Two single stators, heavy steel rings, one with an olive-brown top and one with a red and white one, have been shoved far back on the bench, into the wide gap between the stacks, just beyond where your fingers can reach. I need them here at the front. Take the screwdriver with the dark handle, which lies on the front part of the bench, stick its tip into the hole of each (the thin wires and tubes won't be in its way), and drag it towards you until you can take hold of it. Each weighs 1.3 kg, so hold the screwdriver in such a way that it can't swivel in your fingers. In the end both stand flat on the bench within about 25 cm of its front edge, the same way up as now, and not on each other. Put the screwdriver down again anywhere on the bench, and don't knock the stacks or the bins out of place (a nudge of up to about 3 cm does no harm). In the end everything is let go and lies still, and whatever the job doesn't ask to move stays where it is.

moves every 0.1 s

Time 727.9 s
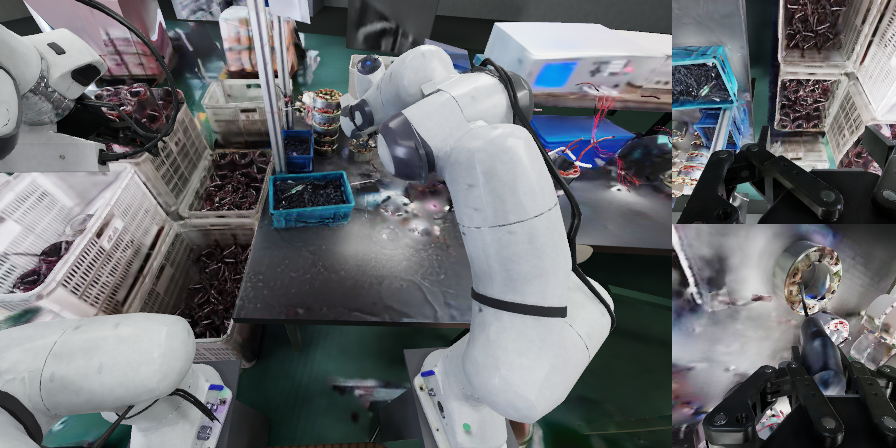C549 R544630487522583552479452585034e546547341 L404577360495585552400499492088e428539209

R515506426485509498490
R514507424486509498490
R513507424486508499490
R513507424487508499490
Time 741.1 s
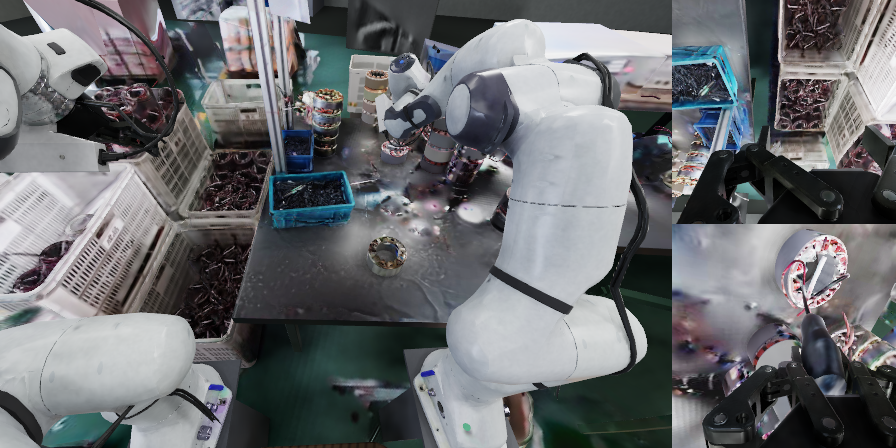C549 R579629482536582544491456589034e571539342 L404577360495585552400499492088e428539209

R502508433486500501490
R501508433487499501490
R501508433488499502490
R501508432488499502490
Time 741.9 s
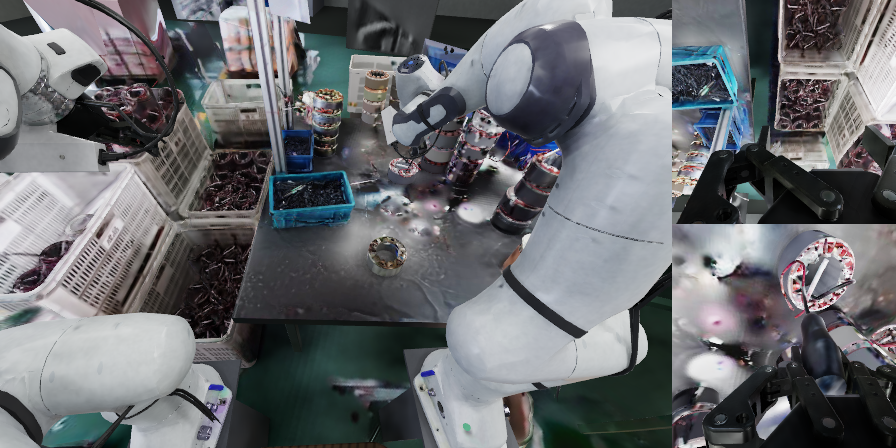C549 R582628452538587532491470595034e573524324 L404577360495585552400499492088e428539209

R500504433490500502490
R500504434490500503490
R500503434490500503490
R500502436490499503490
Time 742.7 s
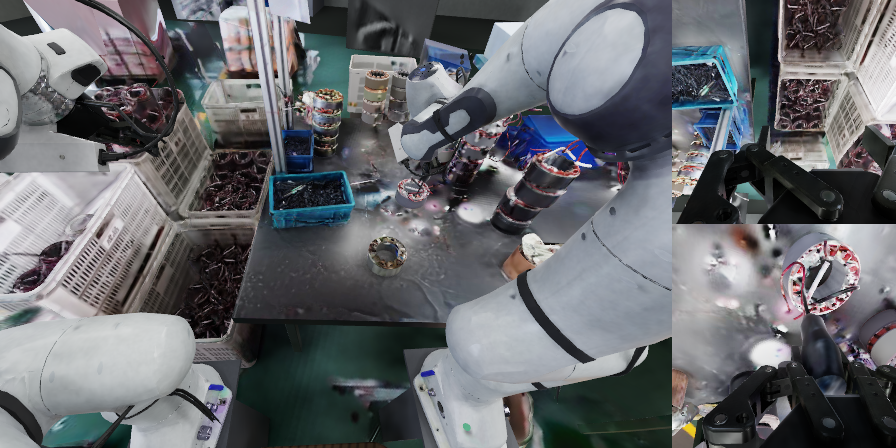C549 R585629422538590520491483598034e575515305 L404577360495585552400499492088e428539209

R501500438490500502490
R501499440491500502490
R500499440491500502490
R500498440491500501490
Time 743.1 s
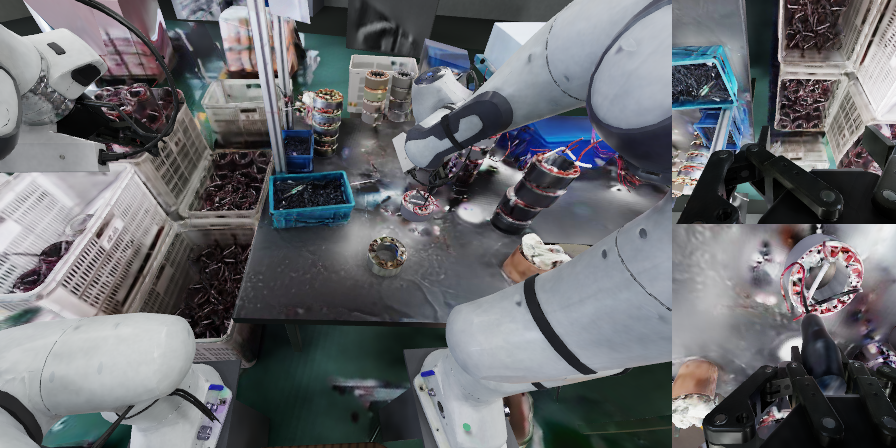C549 R586629408538591514491489599034e575512296 L404577360495585552400499492088e428539209

R500498442491500501490
R500498441491500501490
R500498441491500502490
R499497444492499502490
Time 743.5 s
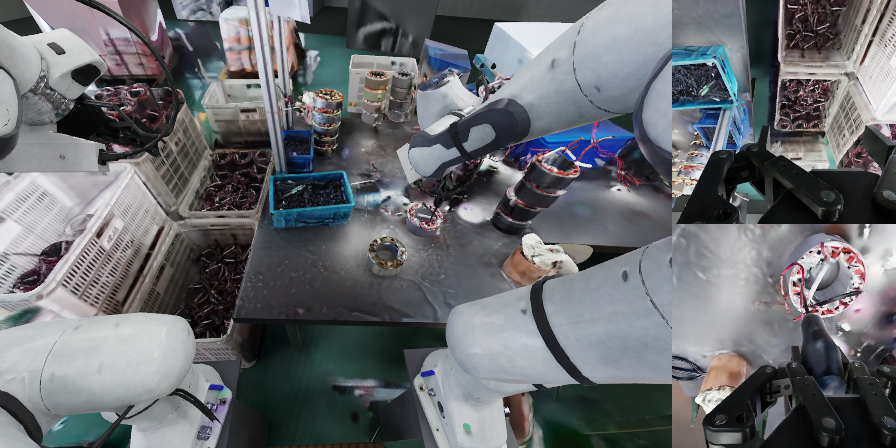C549 R588629392539592505491498600034e576511284 L404577360495585552400499492088e428539209

R499496443492499502490
R498496443492499502490
R497496446492500502490
R497496445492500501490
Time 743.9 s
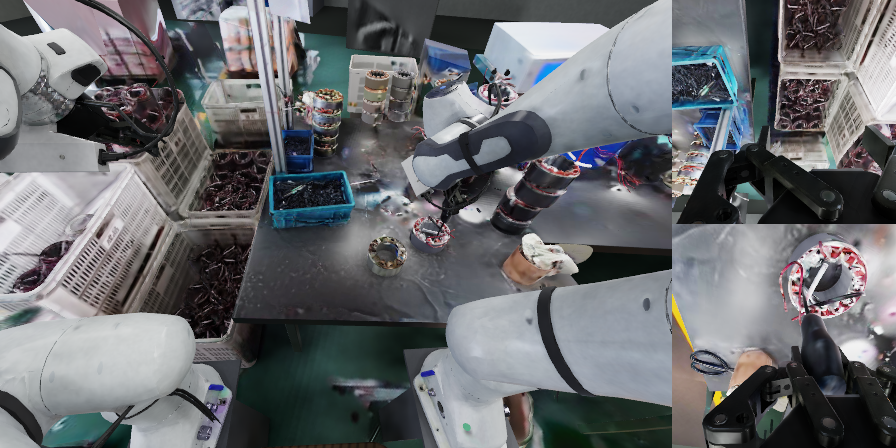C549 R589629378540592499492505600034e577511274 L404577360495585552400499492088e428539209

R498496445492499501490
R498497447493499502490
R498497447493499502490
R498497446493500502490
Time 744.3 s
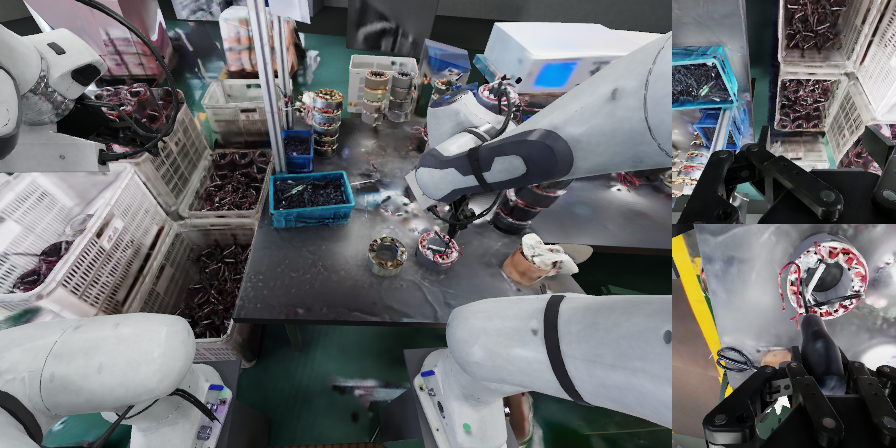C549 R590630364541591493492512599034e578513264 L404577360495585552400499492088e428539209

R498496452494500502490
R497495458496499502490
R496495469498499503490
R495495478499499503490
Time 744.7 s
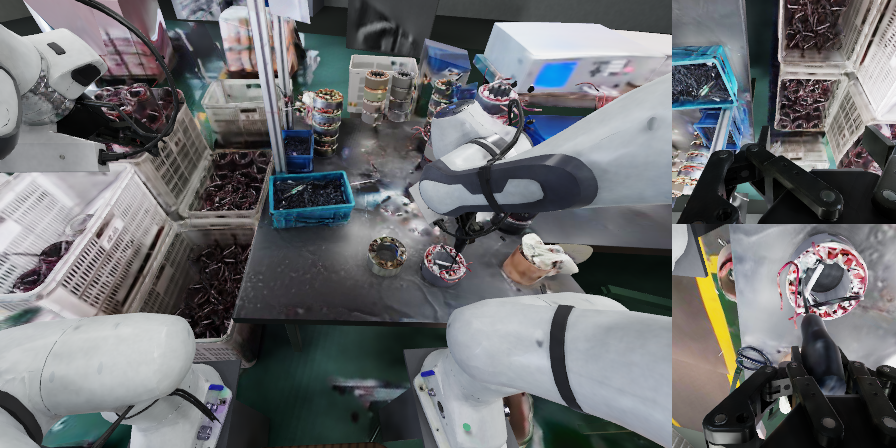C549 R591630353541590489492516598034e579515254 L404577360495585552400499492088e428539209

R494489491499500503490
R494483500499500503490
R493461509499500503490
R492439515499500503490
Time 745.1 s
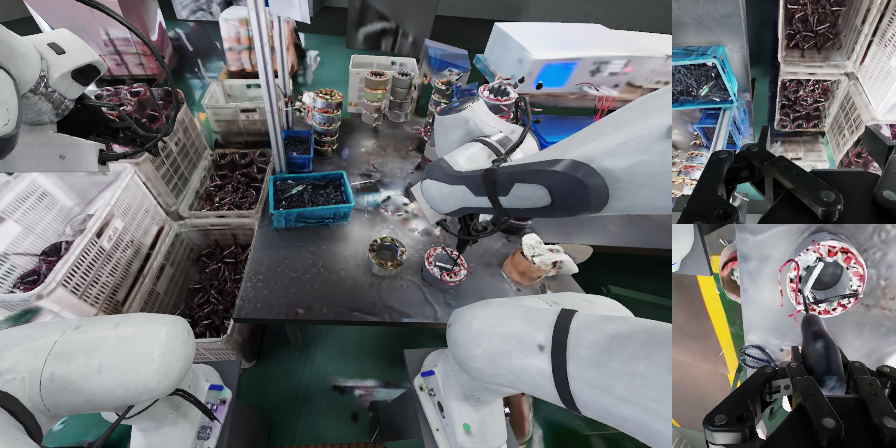C549 R591626352541590489492516598034e579516251 L404577360495585552400499492088e428539209

R492421519499500503490
R491412521500500503490
R490434517501499504490
R489459513502499504490
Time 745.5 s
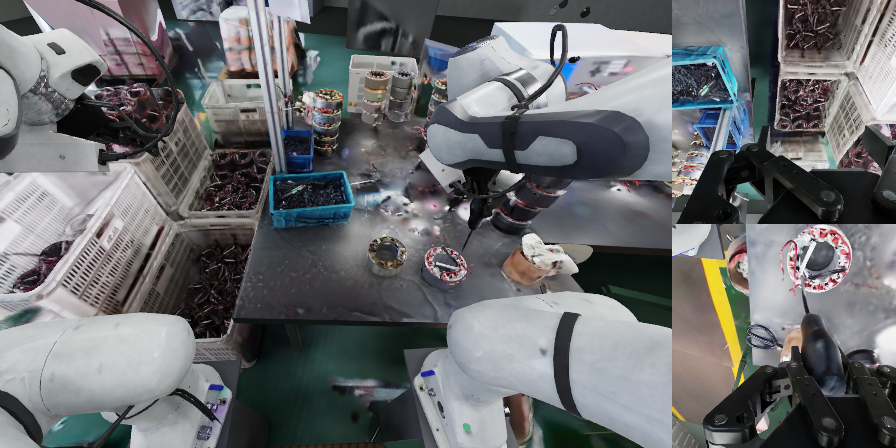C549 R592606356541590488492517598034e580517248 L404577360495585552400499492088e428539209

R489481508501499503490
R490491505501499503490
R490493505
R490493505501500503490
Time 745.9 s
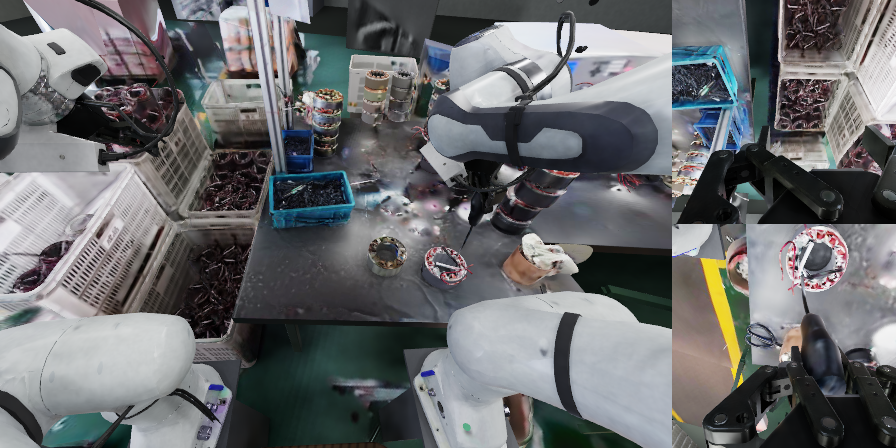C549 R591604356541591488492517598034e580518248 L404577360495585552400499492088e428539209

R492492505
R495493505
R497495503
R499498501
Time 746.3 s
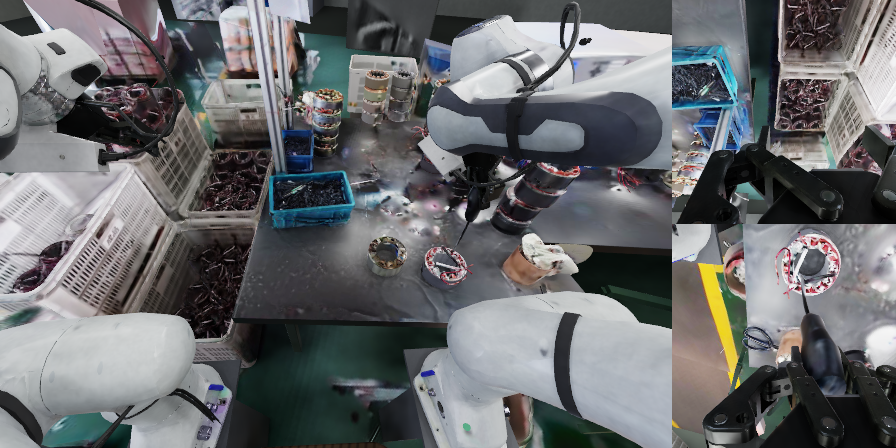C549 R589603358538592489491515598034e580518248 L404577360495585552400499492088e428539209

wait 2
R502501500
R502501500
R502501500
R502501500
R502501500
hold
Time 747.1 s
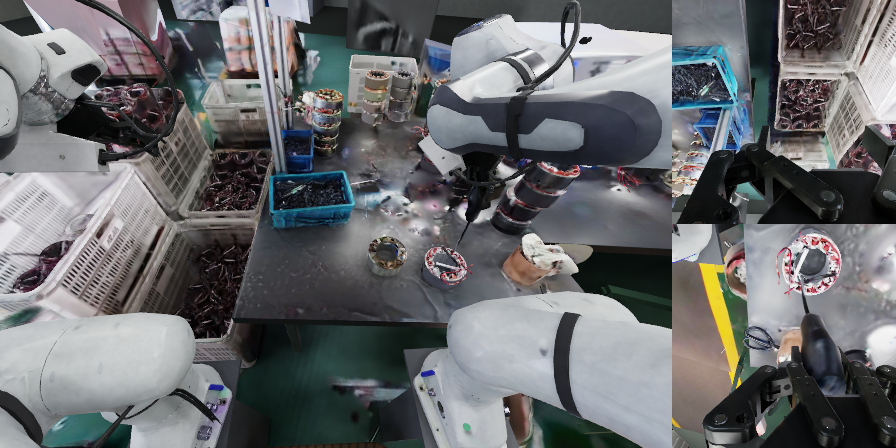C549 R589602357539592489491516598034e580518248 L404577360495585552400499492088e428539209

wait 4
R499502501e500499503
R495504502499499502490e499498505
R490507504498499505490e498496510
R483511507496500509490e497493516
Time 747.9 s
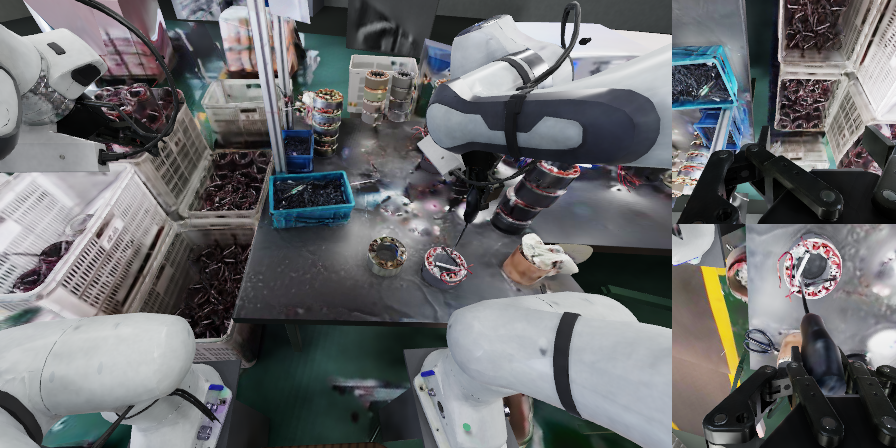C549 R588603357537592488491516598034e580517248 L404577360495585552400499492088e428539209

R477514512496500513490e496491523
R471516518495501516490e495489531
R466517523495501518490e494487538
R462518528495502521490e494486544
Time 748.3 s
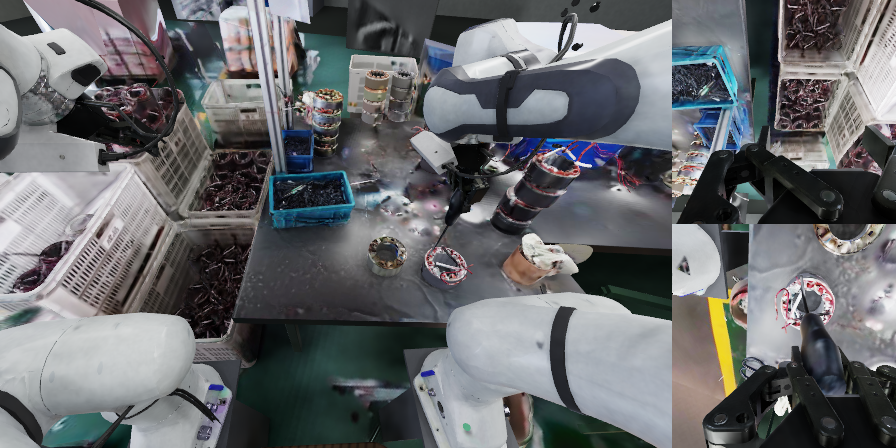C549 R578608359520597483488519597034e578515254 L404577360495585552400499492088e428539209

R458519532495502523490e494487550
R455519537495503525490e494488554
R454518542496505527490e495489559
R454517548497506528490e496491562
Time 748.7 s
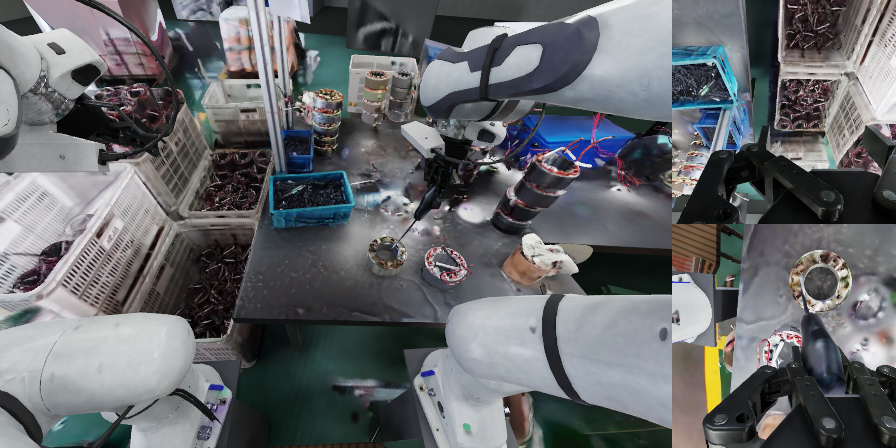C549 R563613368492597479485520597034e577512267 L404577360495585552400499492088e428539209

R456517555499508529490e498494565
R459517561500510529490e499498568
R463517567502512529490e501501569
R469518572503513528490e503505571
